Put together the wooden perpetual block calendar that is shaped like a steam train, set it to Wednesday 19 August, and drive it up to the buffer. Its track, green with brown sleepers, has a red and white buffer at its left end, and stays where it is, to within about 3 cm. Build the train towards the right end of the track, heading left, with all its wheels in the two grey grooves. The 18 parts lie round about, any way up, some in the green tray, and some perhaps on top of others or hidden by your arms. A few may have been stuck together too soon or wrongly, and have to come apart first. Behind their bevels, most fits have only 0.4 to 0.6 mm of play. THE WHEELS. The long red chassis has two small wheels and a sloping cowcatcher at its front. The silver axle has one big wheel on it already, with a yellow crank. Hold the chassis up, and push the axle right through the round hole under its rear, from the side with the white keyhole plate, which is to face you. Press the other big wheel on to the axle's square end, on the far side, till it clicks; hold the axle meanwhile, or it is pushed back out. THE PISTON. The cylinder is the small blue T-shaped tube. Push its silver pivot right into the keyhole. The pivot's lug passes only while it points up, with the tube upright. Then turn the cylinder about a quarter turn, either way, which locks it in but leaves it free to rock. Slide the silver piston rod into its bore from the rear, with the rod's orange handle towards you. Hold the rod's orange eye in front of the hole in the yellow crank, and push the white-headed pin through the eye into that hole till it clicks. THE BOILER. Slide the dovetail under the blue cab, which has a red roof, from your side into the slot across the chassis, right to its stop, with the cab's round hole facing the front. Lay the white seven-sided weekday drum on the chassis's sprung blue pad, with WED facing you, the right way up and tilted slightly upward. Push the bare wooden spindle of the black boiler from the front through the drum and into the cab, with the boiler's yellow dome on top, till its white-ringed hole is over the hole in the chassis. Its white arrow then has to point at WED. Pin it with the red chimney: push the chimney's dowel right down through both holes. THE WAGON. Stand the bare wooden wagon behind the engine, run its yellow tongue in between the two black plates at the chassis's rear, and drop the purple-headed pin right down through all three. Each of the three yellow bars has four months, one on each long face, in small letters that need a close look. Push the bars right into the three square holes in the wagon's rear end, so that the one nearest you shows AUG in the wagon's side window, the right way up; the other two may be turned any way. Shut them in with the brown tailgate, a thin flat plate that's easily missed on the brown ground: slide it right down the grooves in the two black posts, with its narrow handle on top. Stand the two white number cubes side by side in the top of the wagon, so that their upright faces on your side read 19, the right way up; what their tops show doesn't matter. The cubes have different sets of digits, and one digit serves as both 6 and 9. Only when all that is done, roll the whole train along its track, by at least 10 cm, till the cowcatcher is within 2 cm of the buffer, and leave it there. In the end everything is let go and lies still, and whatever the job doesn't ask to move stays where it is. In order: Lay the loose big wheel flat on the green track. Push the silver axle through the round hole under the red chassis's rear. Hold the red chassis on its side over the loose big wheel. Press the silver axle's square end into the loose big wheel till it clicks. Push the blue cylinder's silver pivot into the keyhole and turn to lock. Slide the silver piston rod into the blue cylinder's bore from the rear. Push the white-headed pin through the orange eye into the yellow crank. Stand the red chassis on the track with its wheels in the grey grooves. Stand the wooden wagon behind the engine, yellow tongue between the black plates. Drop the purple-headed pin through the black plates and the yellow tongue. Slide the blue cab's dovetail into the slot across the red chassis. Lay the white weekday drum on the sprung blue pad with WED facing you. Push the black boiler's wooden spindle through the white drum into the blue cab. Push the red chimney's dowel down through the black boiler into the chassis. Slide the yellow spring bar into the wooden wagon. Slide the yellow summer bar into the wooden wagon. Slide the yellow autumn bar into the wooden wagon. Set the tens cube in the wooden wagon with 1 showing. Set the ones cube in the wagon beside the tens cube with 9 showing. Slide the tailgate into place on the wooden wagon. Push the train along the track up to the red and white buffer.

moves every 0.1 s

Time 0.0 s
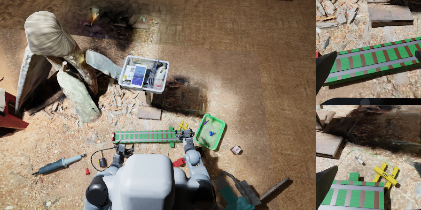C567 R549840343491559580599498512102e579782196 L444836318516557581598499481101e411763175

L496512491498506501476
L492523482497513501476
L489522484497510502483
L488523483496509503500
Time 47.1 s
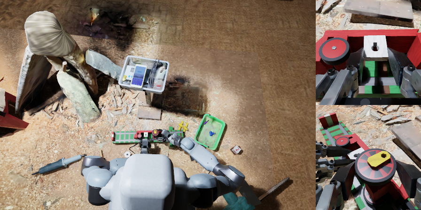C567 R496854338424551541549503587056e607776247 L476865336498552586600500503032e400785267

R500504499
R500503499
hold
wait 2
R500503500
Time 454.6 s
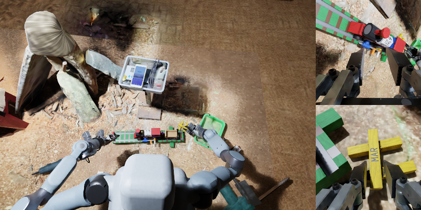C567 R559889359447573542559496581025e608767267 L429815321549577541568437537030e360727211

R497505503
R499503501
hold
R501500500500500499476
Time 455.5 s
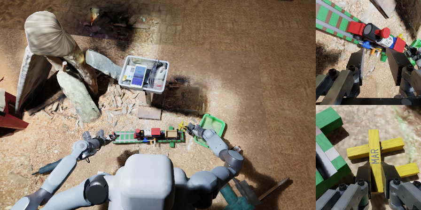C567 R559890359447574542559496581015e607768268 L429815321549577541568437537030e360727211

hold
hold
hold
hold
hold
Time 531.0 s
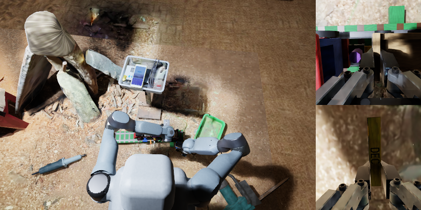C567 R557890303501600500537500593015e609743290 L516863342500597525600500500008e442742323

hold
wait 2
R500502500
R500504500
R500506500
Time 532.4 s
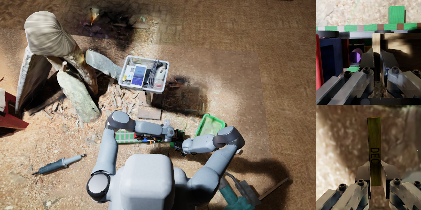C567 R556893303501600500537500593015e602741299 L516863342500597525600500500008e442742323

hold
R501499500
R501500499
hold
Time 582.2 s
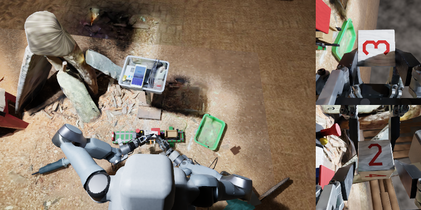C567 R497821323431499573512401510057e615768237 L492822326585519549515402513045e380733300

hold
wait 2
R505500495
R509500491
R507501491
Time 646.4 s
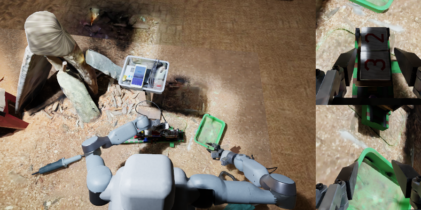C567 R597850311451573548490441580049e634714234 L531847340571570500503497400052e404774290

R536512505496498489500
R525507505497499493500
R525507506498499493500
R529511503497498490500
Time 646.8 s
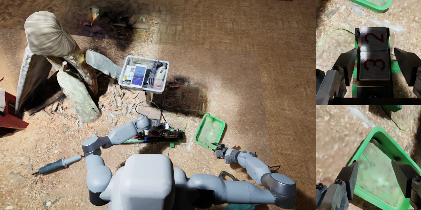C567 R609854311459581542481447583049e634715235 L531848340571570500503497400052e404774290

R535513505496498489500
R523508505498498493500
R523508506498499493500 Le498496504
R529511503496498491500 Le498496504
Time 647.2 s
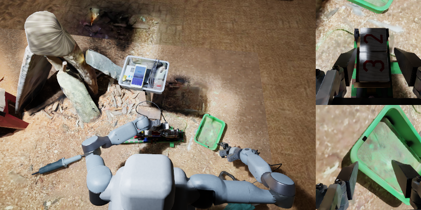C567 R620859311469588536472455585049e634717235 L531848340571570500503497400052e404774290

R534512506496498489500
R524508506498499492500
R523508505498499493500
R529511503497498491500
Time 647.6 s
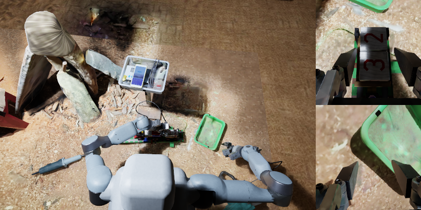C567 R631863311479593531465463586049e634720236 L531848340571570500503497400052e404773291

R535512505496498489500
R523508505498499493500
R523508506498499493500e498515500
R530512504496498490500e497518501
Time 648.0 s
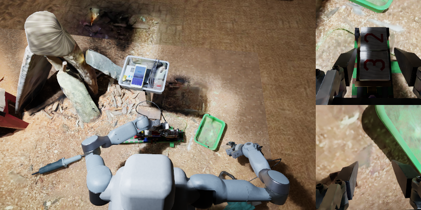C567 R643867312491596525458473587049e633725238 L531848340571570500503497400052e404773291

R533513504496499489500
R523509503498500493500
R523508505498499493500
R530511504496498491500
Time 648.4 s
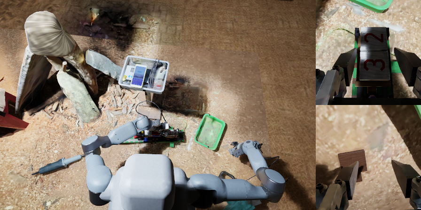C567 R654872312503598520453484587049e632731240 L531848340571570500503497400052e404773291

R532512505496499490500 Le498496504
R524508504498499493500 Le498495504
R519507503498499494500
R518507501498499494500
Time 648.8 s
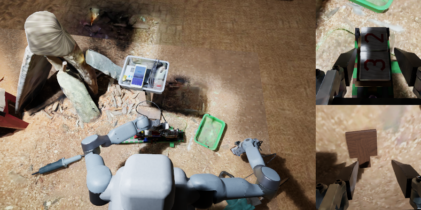C567 R664875313513598516450493586049e631737243 L531848340571570500503497400052e403772292

R515507502498499495500
R514506501498500496500
R511505502499500497500
R508504501499499497500
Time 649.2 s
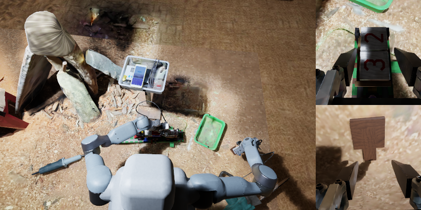C567 R670877313519597514449498586049e629740245 L531848340571570500503497400052e403772292

R506504501
R505503501499500498500
R506503501
R506503501499500498500
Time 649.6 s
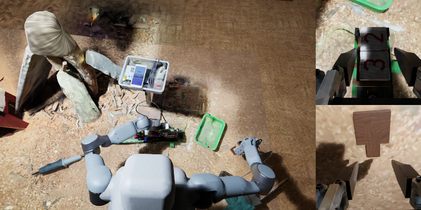C567 R672878313521597513449500586049e629742246 L531848340571570500503497400052e403772292

R504503501
R500502501
hold
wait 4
R500510502501499501500
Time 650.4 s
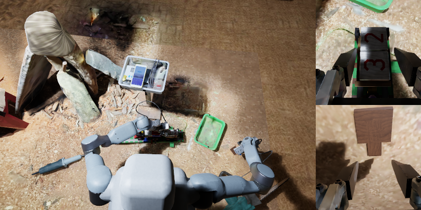C567 R673879313522597513448500586049e628743247 L531848340571570500503497400052e403772292

R502517502
R503519500501500501500
R504514500
R505510500
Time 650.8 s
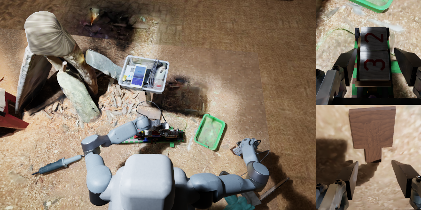C567 R674886314521597514448499585049e626748249 L531848340571570500503497400052e403772292

R503509501
R502508501
R502506500
R502506500
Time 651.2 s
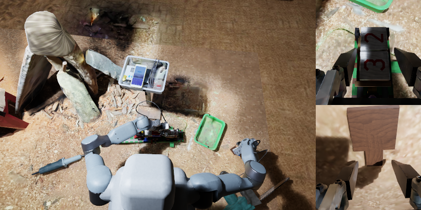C567 R675889314521597514448499585049e624751251 L531848340571570500503497400052e403772292

R502507501
R501506500
R501502500
hold
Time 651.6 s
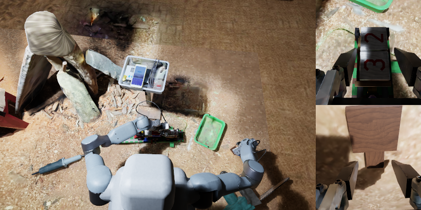C567 R675890315521597514448499586049e623753253 L531848340571570500503497400052e403772292

hold
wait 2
R500501500
hold
R500501500
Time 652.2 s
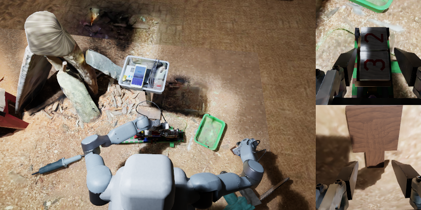C567 R675890315521597514448499586049e623753253 L531848340571570500503497400052e403772292

R500502500
hold
R499502500
hold
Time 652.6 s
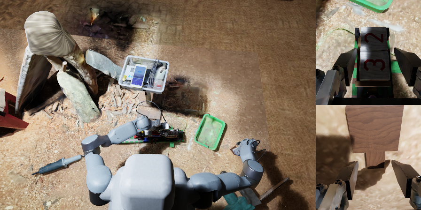C567 R675891315521597514448499586049e622754253 L531848340571570500503497400052e403772292

R499502500
hold
R499502500
hold
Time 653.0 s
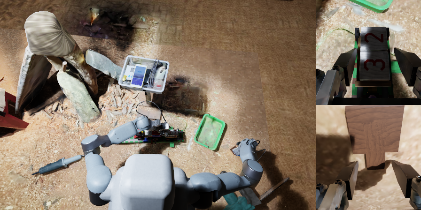C567 R675891314521597514448499586049e622754253 L531848340571570500503497400052e403772292

R500502501
hold
R500501500
R499501500
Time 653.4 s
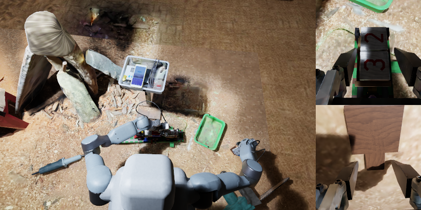C567 R675892315521597514448499585049e622755254 L531848340571570500503497400052e403772292

R499502500
R499502500
R499503499
R500500500
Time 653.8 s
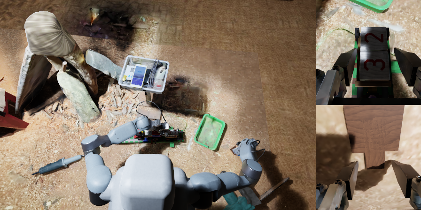C567 R676892315521597514448499586049e621755254 L531848340571570500503497400052e403772292

R500500500
hold
hold
hold
hold
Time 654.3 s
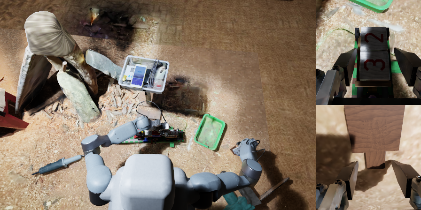C567 R676892315521597514448499586049e621755254 L531848340571570500503497400052e403772292

R499500500500500500460
R499500500500500500460
R499500500500500500463
R500500500500500500476
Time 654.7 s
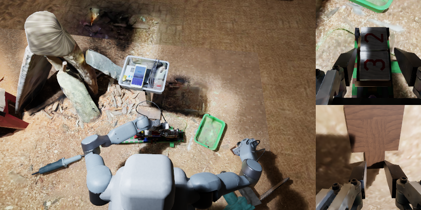C567 R676892315521597514448499585025e622755254 L531848340571570500503497400052e403772292

R500500500500500500476
R500500500500500500476
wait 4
R497487500501500500490 L490485494493498496524
R494473500501499501490 L479470487486496492524
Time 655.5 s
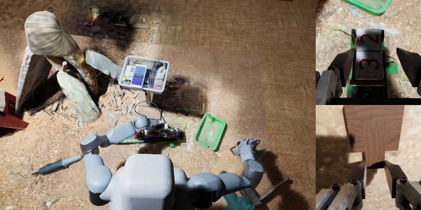C567 R675889315521597514448498585025e623752252 L528844338574567496504489401065e401771291

R482474501503495504490 L476471489487495492517
R468483503505492507490 L482478489489496493505
R460490501505491508490 L486482487489497494500
R462489500505492507490 L484485489489497495500
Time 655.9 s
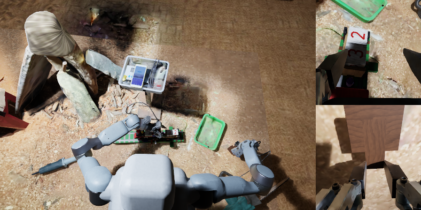C567 R664881316511597523440488579025e629742245 L520835334580559490508472404076e392769285

R464488500505492507490 L485487489489497494500
R462488500505492507490 L484488489489497494500
R476492499503495505490 L489493493493498496500
R476492498503494505490 L489494494494497497500
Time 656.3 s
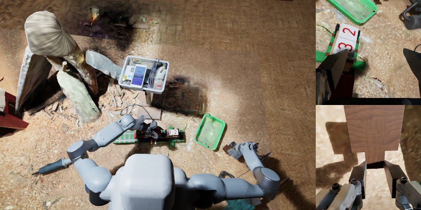C567 R651877317500596530435478572025e631735241 L514831331584552486510459409076e387768281

R471490499504493506490 L488491491491497495500
R465488499505492507490 L483491489489497494500
R476493499503494505490 L489494494493498496500
R477492498503495504490 L488496494493497497500e491493495
